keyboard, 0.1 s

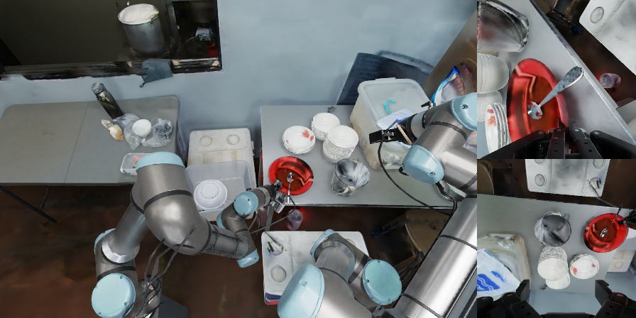R 448 646 512, -4 88 48, -100 0 -7, 87. L 160 1027 543, 50 68 54, -46 74 -50, 6. Camera 1069, -1 82 57, 100 2 0

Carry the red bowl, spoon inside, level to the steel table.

L> z20
